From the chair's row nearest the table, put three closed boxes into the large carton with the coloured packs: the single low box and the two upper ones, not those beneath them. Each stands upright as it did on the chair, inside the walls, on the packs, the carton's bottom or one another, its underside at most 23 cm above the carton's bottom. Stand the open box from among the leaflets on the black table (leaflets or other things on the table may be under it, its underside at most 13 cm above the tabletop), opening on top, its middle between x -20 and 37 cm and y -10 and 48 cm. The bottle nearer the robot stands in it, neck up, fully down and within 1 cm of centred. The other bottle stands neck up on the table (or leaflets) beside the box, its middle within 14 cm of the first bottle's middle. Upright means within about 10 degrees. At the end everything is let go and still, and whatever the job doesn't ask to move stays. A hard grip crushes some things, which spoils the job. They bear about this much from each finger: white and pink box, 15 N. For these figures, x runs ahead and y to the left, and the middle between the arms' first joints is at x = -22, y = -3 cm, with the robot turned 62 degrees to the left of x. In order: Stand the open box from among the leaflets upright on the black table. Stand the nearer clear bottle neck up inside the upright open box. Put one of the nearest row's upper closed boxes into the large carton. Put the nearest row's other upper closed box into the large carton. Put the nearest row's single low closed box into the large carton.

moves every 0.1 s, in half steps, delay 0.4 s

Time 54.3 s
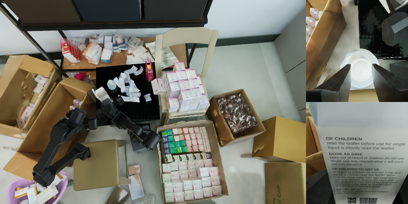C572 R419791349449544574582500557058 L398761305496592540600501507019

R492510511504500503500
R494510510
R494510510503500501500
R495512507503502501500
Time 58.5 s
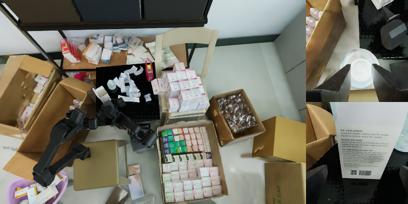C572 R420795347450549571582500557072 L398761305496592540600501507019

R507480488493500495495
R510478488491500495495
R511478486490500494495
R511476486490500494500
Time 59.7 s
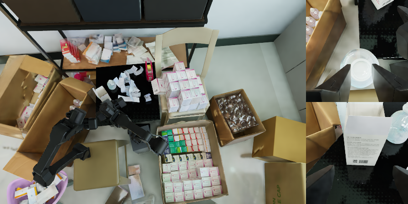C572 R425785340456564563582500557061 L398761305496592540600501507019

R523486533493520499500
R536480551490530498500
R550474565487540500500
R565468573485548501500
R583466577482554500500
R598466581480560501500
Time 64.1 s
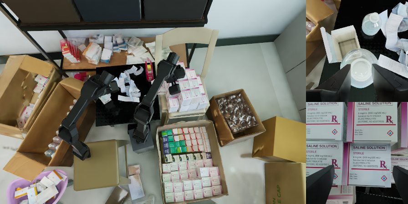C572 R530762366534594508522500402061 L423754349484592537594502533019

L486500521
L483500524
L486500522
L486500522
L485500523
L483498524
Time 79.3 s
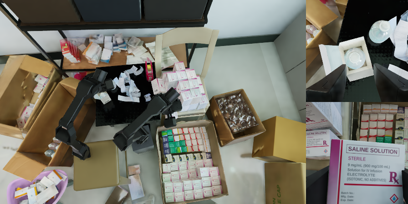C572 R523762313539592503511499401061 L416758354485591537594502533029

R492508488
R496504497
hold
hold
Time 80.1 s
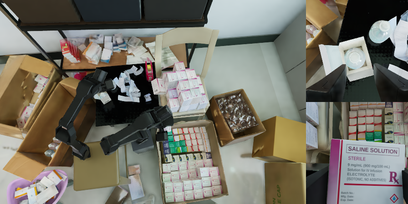C572 R516767301543590503508500400061 L416758354485591537594502533029

hold
R503502501
R513504505
R524510508
R538516513
R548524516498498501500
R559532515496498502500
R567540514
R573552513497498504500
R576560509
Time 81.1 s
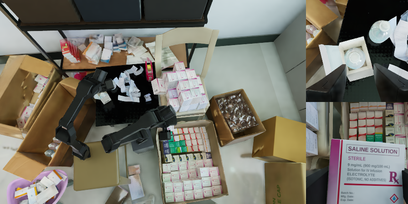C572 R523770303542591503507500400061 L416758354485591537594502533029

R577570502497498504500
R576578496
R572588489496498502500
R569596481496498502500
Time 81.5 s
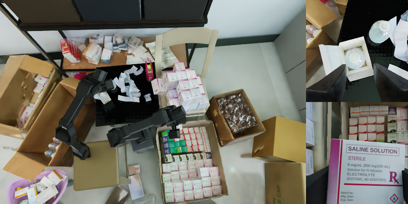C572 R537780306540591502509498400061 L416758354485591537594502533029

R560602477497496504500
R552604470
R539608465499496503500
R527610460
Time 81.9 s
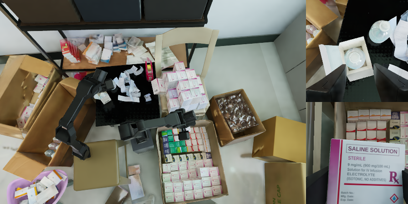C572 R552797304539592500510496401061 L416758354485591537594502533029

R516606461497498504500
R505604460
R494600461499498503500
R488592461
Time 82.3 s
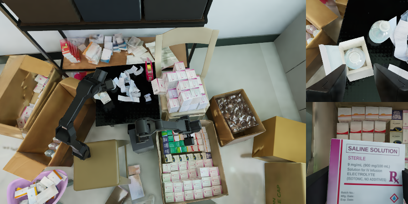C572 R560819297537593501512496401061 L416758354485591537594502533029

R480582465498496501500
R475574468
R471566472
R472556476
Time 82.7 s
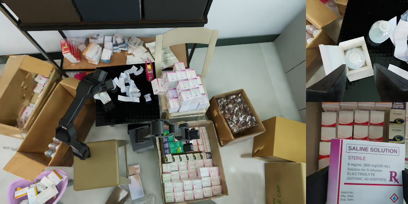C572 R559839289535594500512496401061 L416758354485591537594502533029

R472546480500498500500
R475538486
R477530489
R483522493
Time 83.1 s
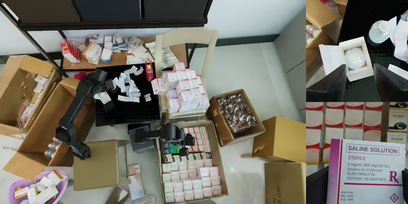C572 R553853282535594500513495401061 L416758354485591537594502533029

R489512496
R497504499
hold
hold
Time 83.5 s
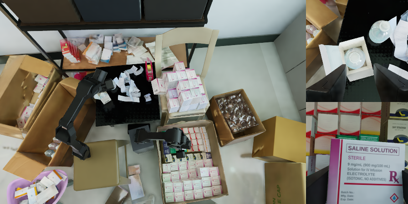C572 R549858280535594500514495401061 L416758354485591537594502533029

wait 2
R498512501
R498524501
R502528499501498497500
R503528501
R502526499501500497500
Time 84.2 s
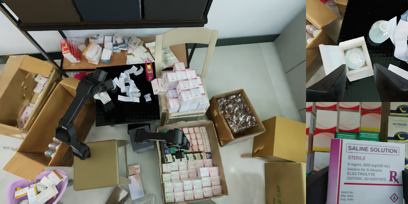C572 R548859280535594501514495401061 L416758354485591537594502533029

R502522499
R500516500
R502510499
R502508499
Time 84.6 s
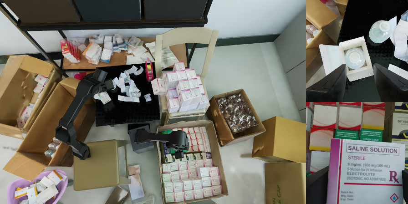C572 R548865280536593501515496401061 L416758354485591537594502533029

R502508499
R500504500499500498514
R502500499499500498507
R498500501500500500511
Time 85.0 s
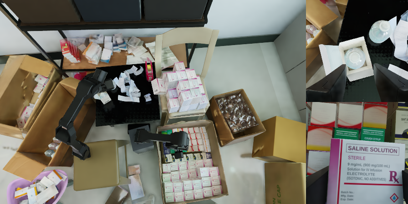C572 R548867280537593501515496401061 L416758354485591537594502533029

R500500500500500500508
R500488500500500500505
R500476500
R500470500
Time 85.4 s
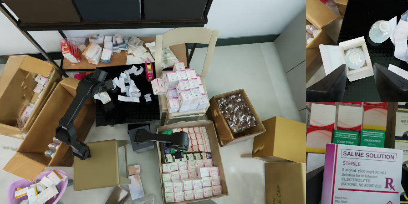C572 R549868280538593501515495401074 L416758354485591537594502533029

R500470500
R498470501
R498472501
R498484501
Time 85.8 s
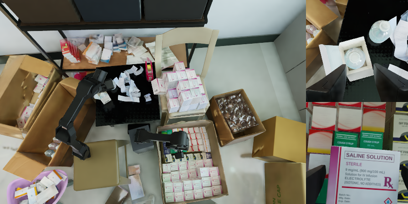C572 R549864280538593501515495401079 L416758354485591537594502533029

R497496499
hold
hold
R503498501
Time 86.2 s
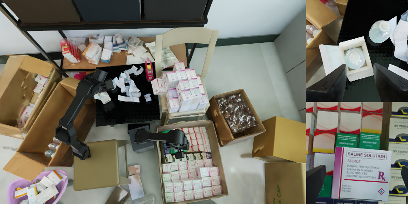C572 R549859280537593502515495401079 L416758354485591537594502533029

R506494504
R511486504
R520478504500504500500
R524470508
R527462514
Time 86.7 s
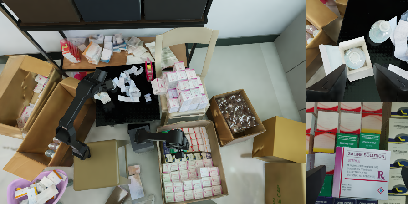C572 R549858281537593502515496401079 L416758354485591537594502533029

R529452514502502499500
R530444516502504499500
R530434521502506499500
R525426523
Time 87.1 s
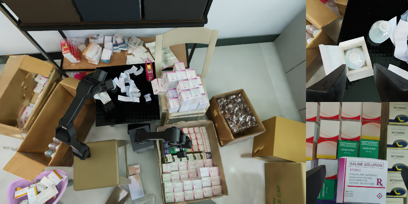C572 R553853282537593501514495401079 L416758354485591537594502533029

R520418526500504500500
R514412529500506500500
R509404531502506499500
R498400532502506499500
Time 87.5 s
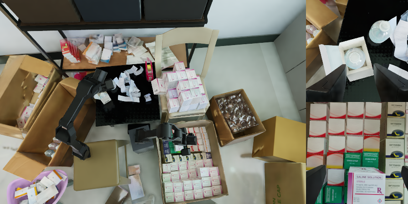C572 R559841286537593501511496401079 L416758354485591537594502533029

R486396531501506497500
R475394530501506497500
R465394528
R456396524502504499500
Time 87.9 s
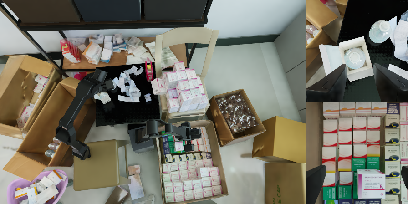C572 R561819293538593500507497400079 L416758354485591537594502533029

R447398519501506497500
R436406516503506496500
R431414510503506496500
R426420503501506497500
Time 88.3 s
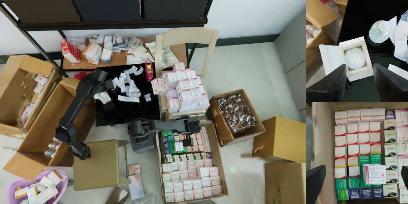C572 R555801298538592499504497400079 L416758354485591537594502533029

R426428499501504497500
R424438495502504499500
R427446492504504498500
R432456489
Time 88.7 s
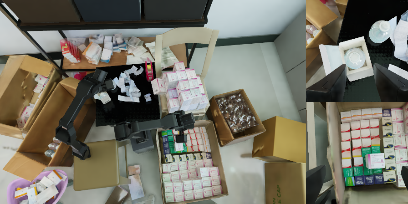C572 R542783300541591498500498400079 L416758354485591537594502533029

R438466488501504497500
R447474488
R456480488
R471484490
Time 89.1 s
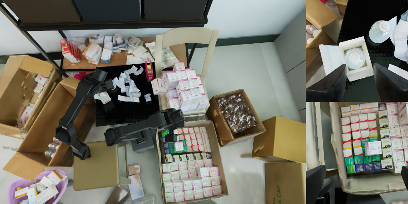C572 R527771298542591499498499400079 L416758354485591537594502533029

R482492495502500499500
R495498498
hold
hold
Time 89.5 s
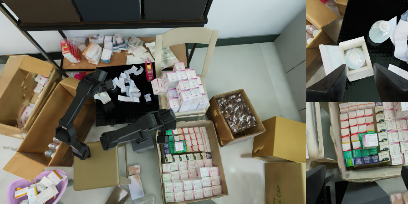C572 R518767296542591498496499400079 L416758354485591537594502533029

hold
hold
hold
hold
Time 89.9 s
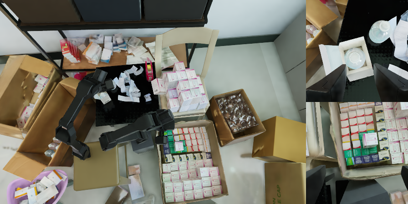C572 R517766296543590498496500400079 L416758354485591537594502533029

R502496504
R508490512
R520478523501496502500
R532470538500496504500
R540464554500494504500
R544464570500492504500
R549464585500492504500
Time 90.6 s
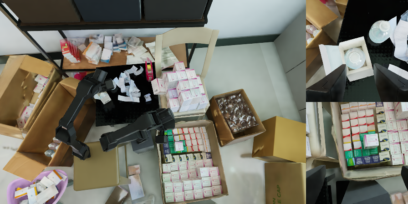C572 R519764298544590499497501400079 L416758354485591537594502533029

R550470605500490504500
R544476621500490504500
R534486633497490504500
R522498643497490504500
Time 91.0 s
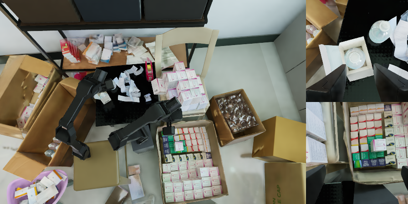C572 R529757315539592501504500400079 L416758354485591537594502533029

R511510649496490502500
R497518647496490502500
R483526638496490502500
R474530627498492501500
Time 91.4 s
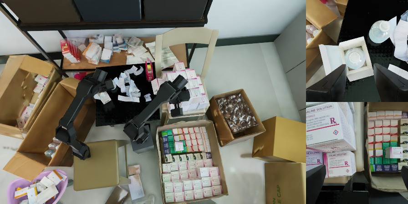C572 R535755342536593502511498401079 L416758354485591537594502533029

R469534609498494501500
R467532588497494499500
R474524564
R484514539
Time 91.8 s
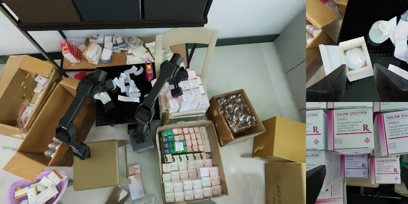C572 R532761369535594502518495402079 L416758354485591537594502533029

R494506514
hold
hold
hold
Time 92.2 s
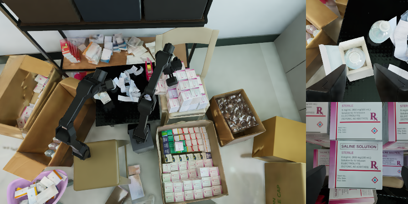C572 R527766380535594502520494402079 L416758354485591537594502533029

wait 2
R504512500497500499500
R509522500495500498500
R509524500493500499500
R504524500
R503528501
